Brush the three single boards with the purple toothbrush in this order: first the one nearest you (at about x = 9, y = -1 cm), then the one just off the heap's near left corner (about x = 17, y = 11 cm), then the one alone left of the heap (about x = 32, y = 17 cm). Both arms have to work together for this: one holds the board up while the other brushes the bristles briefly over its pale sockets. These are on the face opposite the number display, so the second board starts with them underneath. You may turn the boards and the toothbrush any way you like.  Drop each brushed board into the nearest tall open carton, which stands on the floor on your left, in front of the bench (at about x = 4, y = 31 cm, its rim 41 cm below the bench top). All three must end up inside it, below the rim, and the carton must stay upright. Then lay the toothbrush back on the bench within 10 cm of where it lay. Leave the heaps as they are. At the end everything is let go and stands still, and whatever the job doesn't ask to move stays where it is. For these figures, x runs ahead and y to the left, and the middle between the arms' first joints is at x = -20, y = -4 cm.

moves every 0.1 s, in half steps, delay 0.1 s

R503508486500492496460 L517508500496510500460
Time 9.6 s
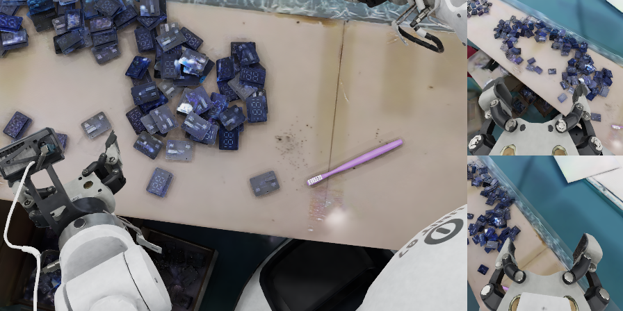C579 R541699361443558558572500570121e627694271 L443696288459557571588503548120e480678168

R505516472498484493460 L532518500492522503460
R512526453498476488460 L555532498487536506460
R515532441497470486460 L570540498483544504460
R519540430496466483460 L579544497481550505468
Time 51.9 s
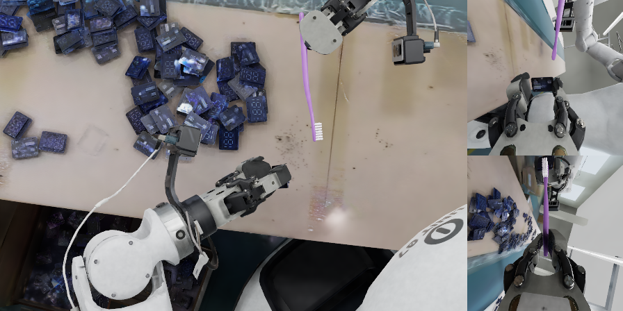C579 R523695324426522436499405469010e633668319 L517707284585518550530406483042e484683180

L577502511515518463490
L560500511511514472490
L543498511507508481490e498504538
L519498507504504491490e484496519
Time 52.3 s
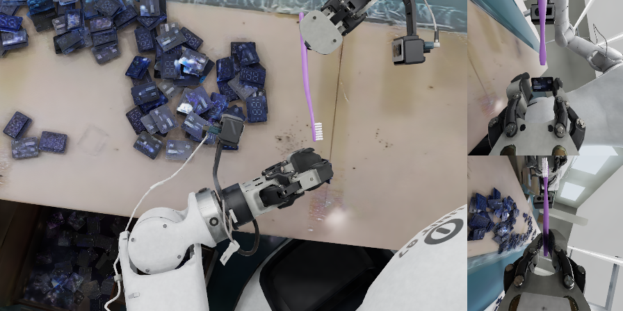C579 R523695324426522436499405469010e633668319 L531706286591492541504404471042e487686189

L506504500
hold
hold
hold
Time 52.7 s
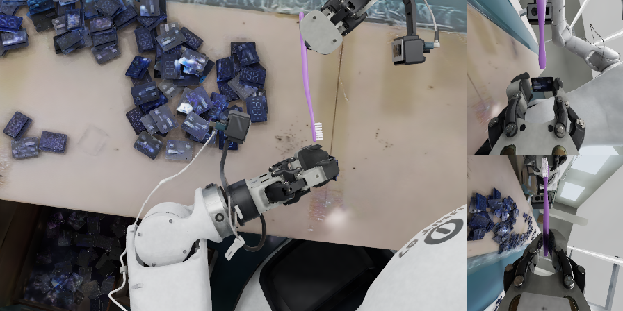C579 R523695324426522436499405469010e633668319 L533706286591489540502405470042e485686191

R501508477
R502516456
R508522443
R511522444
R512524464
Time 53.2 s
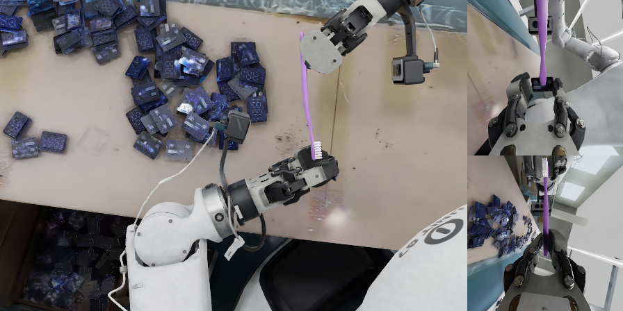C579 R523697317426522437499405469010e636668317 L533706286591489540502405470042e485686191

R513528479
R509520482
R509510478
R508494480
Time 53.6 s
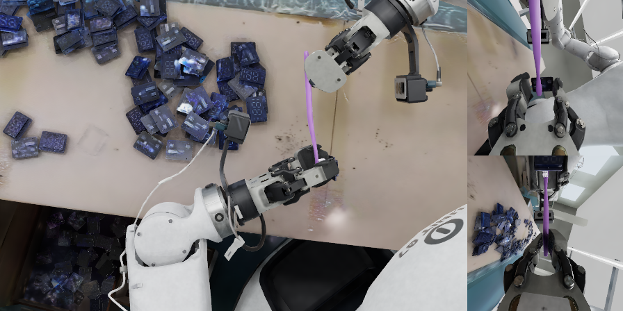C579 R525700312426521437499405469010e639669315 L533706286591489540502405470042e485686191

R506484485
R504480501
R502482516
R501498524
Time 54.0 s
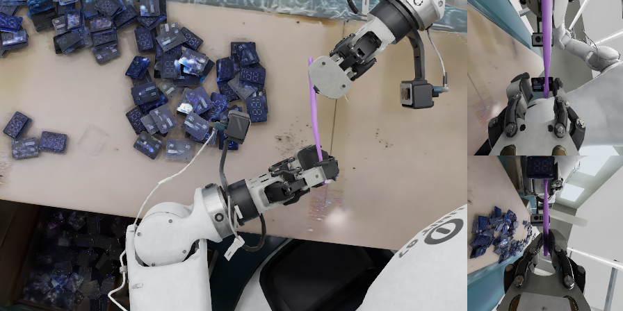C579 R526698310426521436499405469010e641667315 L533706286591489540502405470042e485686191

R500510526
R502518512
R503522499
R502518484
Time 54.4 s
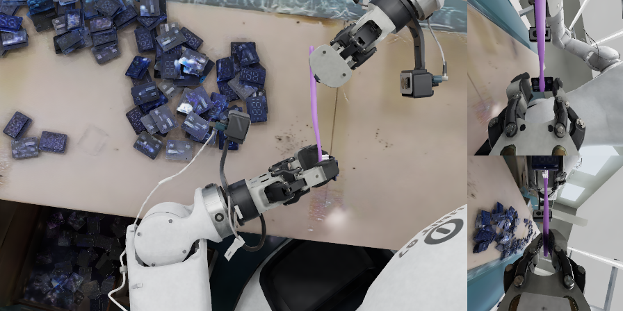C579 R526699314426522436499405469010e640668315 L533706286591489540502405470042e485686191

R503510475
R504494478
R506484485
R504480501
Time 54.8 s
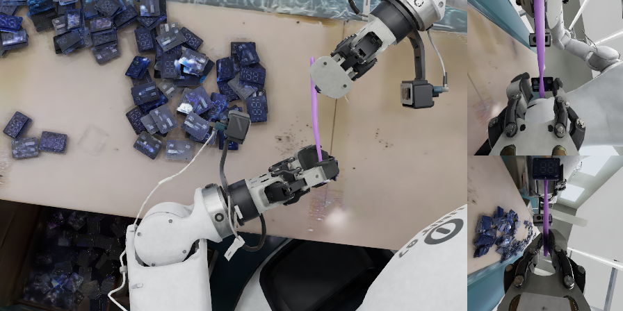C579 R527699310426522436499405469010e641668314 L533706286591489540502405470042e485686191

R502482516
R501498524
R500510526
R500518511
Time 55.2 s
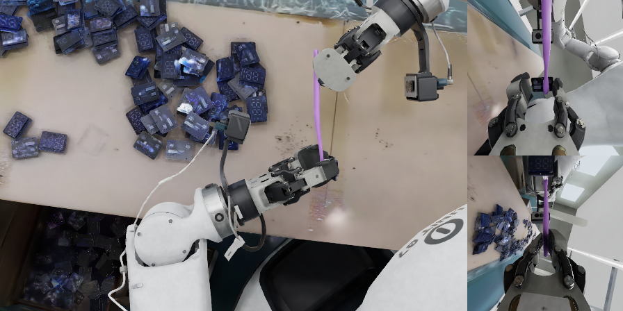C579 R527698312426522436499405469010e642667315 L533706286591489540502405470042e485686191

R501522498
R502518484
R503510475
R504492478
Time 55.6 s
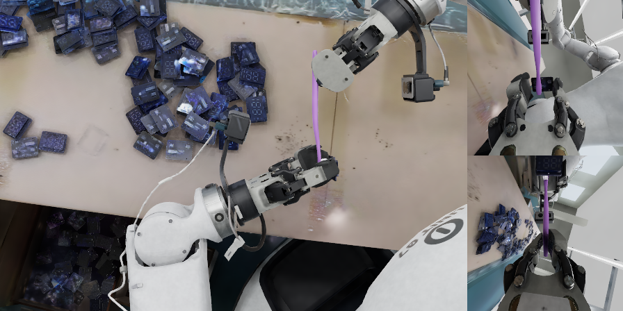C579 R527700313426522437499405469010e641668314 L533706286591489540502405470042e485686191

R506484485
R503482503
R502484516
R501496524
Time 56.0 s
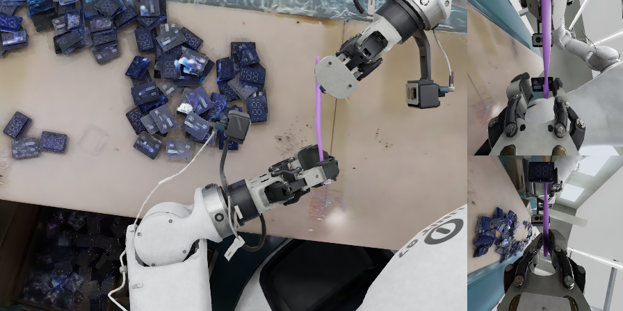C579 R528698310426521436499405469010e643667314 L533706286591489540502405470042e485686191

R500508526
R492506525
R486496525
R486486535
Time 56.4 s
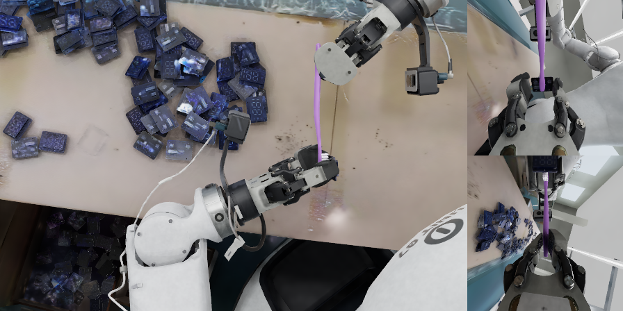C579 R528698315426522436499405469010e640667315 L533706286591489540502405470042e485686191

R490484548
R492486548
R492486542e481486520
R495492524e492488516
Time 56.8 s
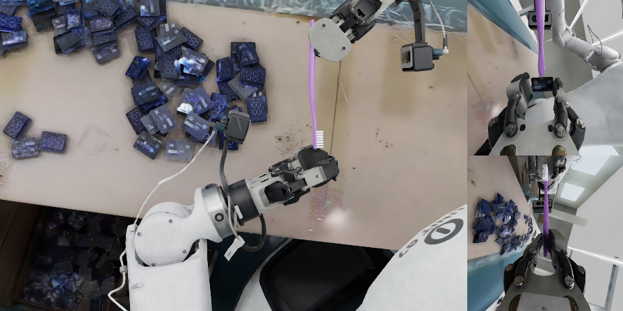C579 R526695323426522436499405469010e636667318 L533706286591489540502405470042e485686191

R499498508
hold
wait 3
R506508496496506494491 L484508492495494507490
R512516492490510487491 L470516484489488513490
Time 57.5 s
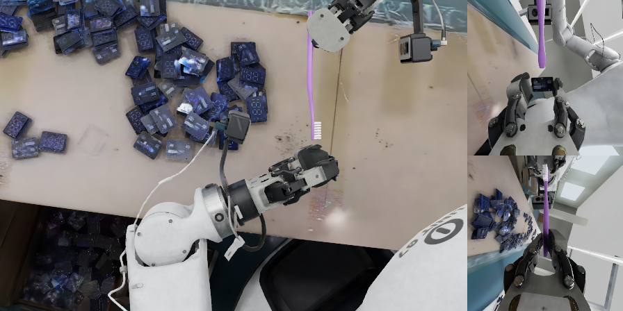C579 R525695325426522437498405469010e636665319 L532706286591490541503404471042e484685189

R519528484484516481491 L449524471480480522490
R521532480481520477491 L437528464476476527490e462462412
R527538474480520475491 L426532458473472530490e462452405
R529540475478522474491 L424534453472472534490
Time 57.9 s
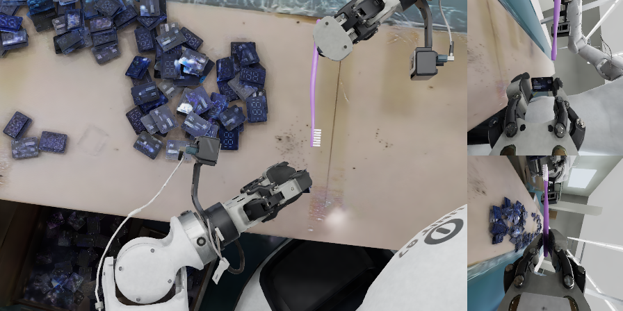C579 R528699323421526444482403481010e643663317 L521712282583512554522403487042e479680176

R530542473476524473491 L424534453472470534490
R530542473474524473491 L421534454470470533490
R531540471475524471491 L424534453470470533490
R530540473475524471491 L424532453470470533490
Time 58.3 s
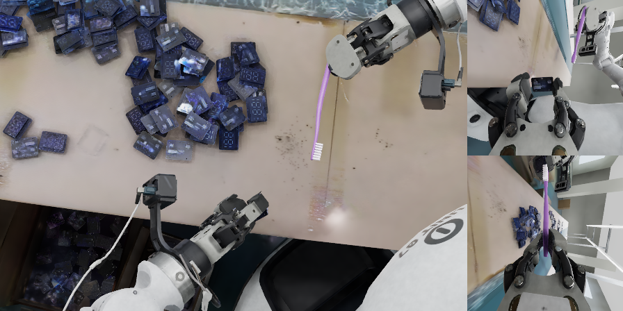C579 R534707318417532454462408503010e652659314 L504720273563543565545412515042e474669160

R530540473474524473491 L425532451470472533490
R529540475476524473491 L424532453470472533490
R530540473477524471491 L423532455472472534490
R530538473475524471491 L423534455472472534490e504478478
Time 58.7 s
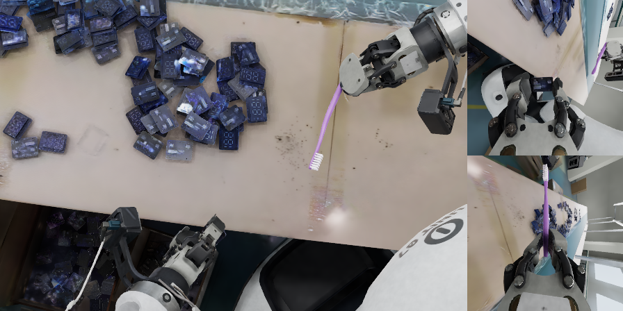C579 R539715314417542463447419527010e658654311 L488727264534570563558431544042e471659151

R530538473474524473491 L427546456470470533490e511496489
R527538474476524473491 L432556460472470532490
R528540472477524471491 L446576468474474526490
R528538472474524473491 L455590473477476525490
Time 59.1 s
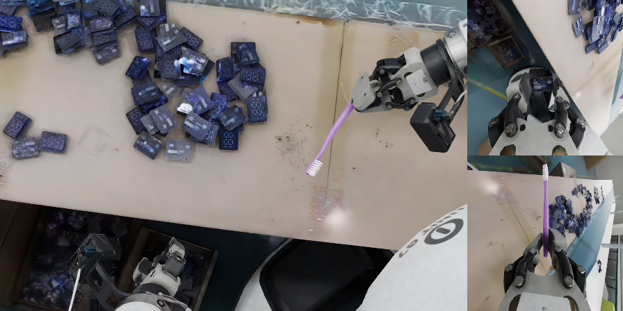C579 R544721310420551469441435548010e661651310 L473736257506585552560455567042e472657149

R530538473474524473491 L467602480481478520490
R529538475477524471491 L478608485483482517490
R527538474476524473491 L482612486483484515490
R528536472476524473491 L482610491485484516490
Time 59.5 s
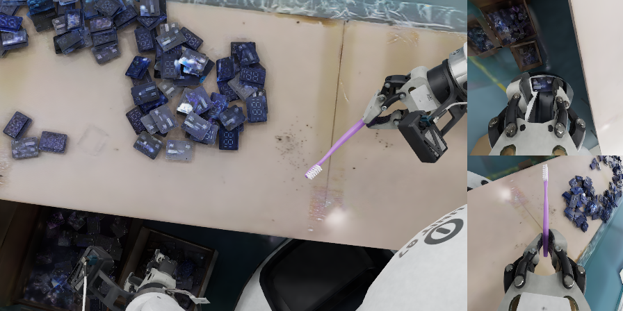C579 R550730305427563474441461571010e662649308 L464759252482591537553478582042e478668156

R528538472476524473491 L483610489485484516490e554564554
R526536472475522475491 L485612490483484515490e557562561
R525534475477520476491 L487604489485484511490
R521530478481520477491 L485594490487488512490
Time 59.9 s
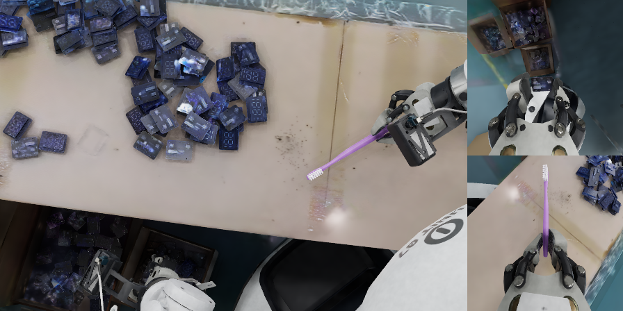C579 R555737301435572475450485585010e663650307 L460781249468592524546493589042e487680167

R516524481483516483491 L486570492491492512490
R514520482486512486491 L495552496493494506490
R508512490492508493491 L498526499497496503526
R502504494 L499508502499498502526e515508510
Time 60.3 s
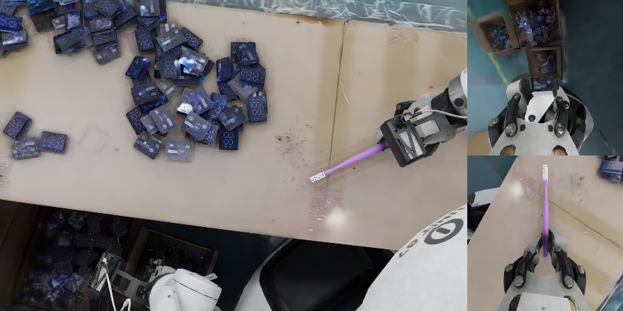C579 R558741298441576474458499591010e663652306 L457794248461591516540501591042e492685176

L501500503500500500522e512504503
L504502500501498498506
hold
hold
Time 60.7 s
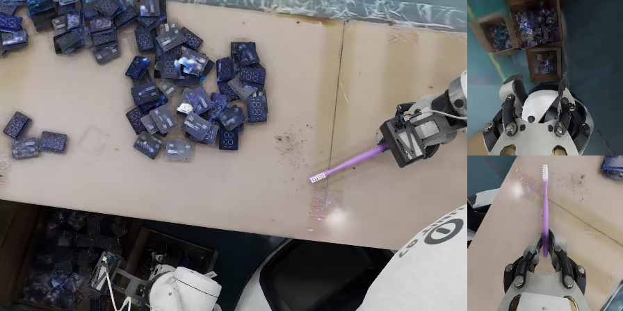C579 R558742298441577474459500591010e663652306 L457794248460590516540501592066e493686177

hold
hold
R500508500 L500480500
R500516500 L500458500
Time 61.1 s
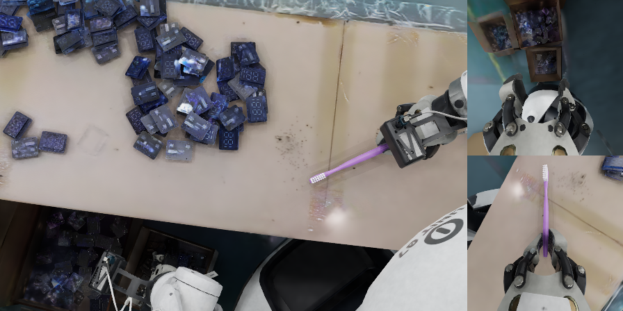C579 R558742298441576474459500591010e663652306 L458794248461591516540501592066e493686176

R502524501 L497428501
R500524500 L497412501
R500520500 L497420503
R500514500 L499436504e502488473
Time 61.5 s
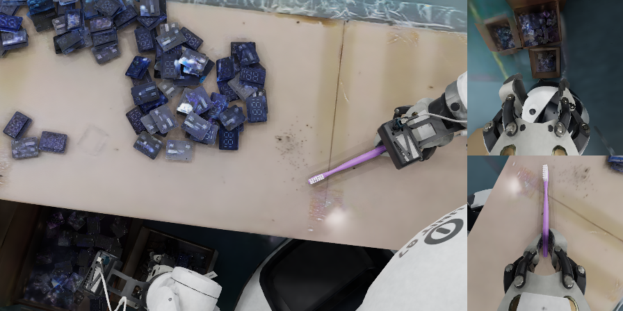C579 R559746298441576474460500592010e662655305 L458781248461591516539501592066e490683170

R500506500 L499466502e511498487
L502490501
hold
hold
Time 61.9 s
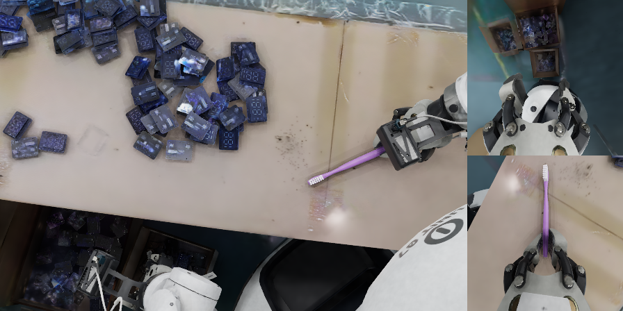C579 R559747298441576474460501592010e661656305 L457775248461591516540501592066e491682167

hold
hold
R499500502500498500525
R500500500500498500525
R499482502502500501520
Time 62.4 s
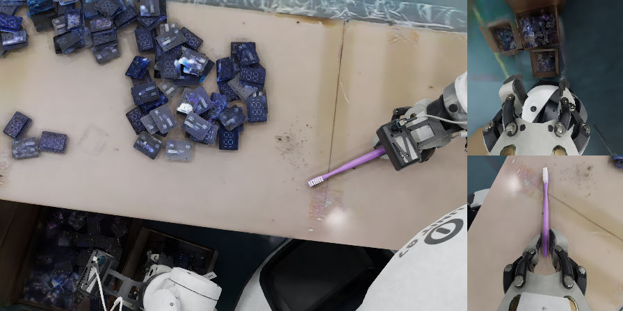C579 R559747298441576473459501591022e662655305 L457775248461591516540501592066e491682167

R502462501
R509438504
R516424508
R518434509
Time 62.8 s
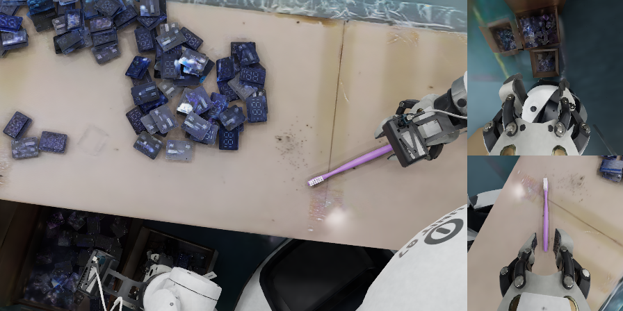C579 R559738298441576473459500591034e663649307 L457775248461590516540501592066e491682167

R517450507
R512474503
R504490501
hold
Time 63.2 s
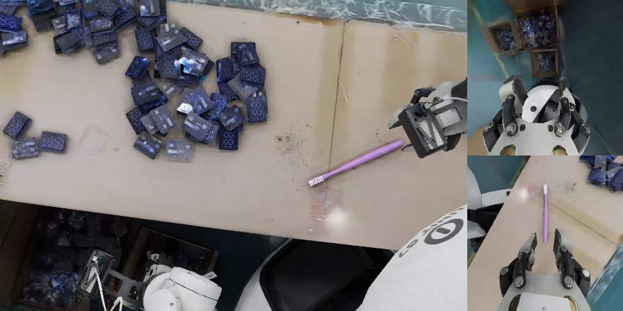C579 R562730299441576474459500591034e665639310 L457775248461590516540501592066e491682167

hold
hold
hold
hold
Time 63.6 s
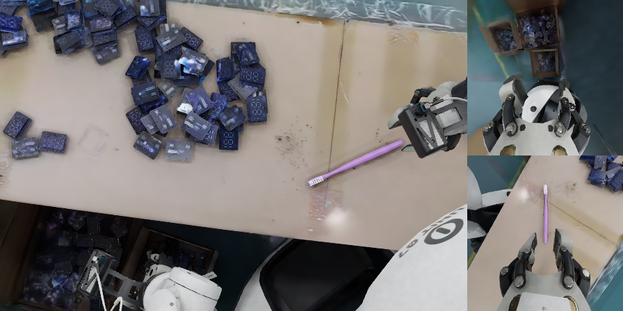C579 R562730299441576474459500591034e665639310 L457775248461590516540501592066e491682167

hold
hold
hold
hold
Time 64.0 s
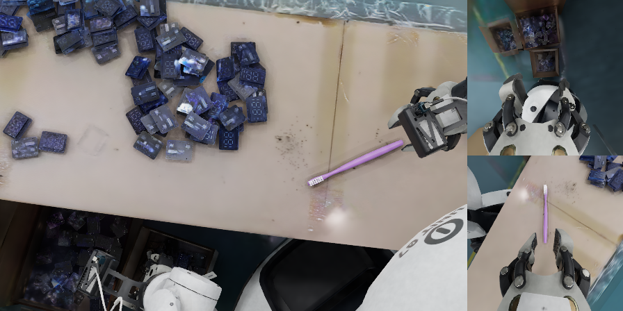C579 R562730299441576474459500591034e665639310 L457775248461590516540501592066e491682167

hold
hold
hold
hold
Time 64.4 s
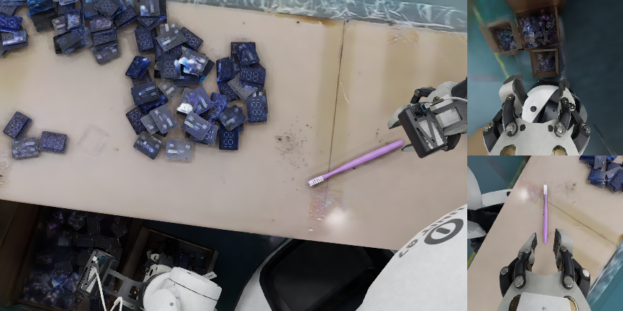C579 R562730299441576474459500591034e665639310 L457775248461590516540501592066e491682167

done
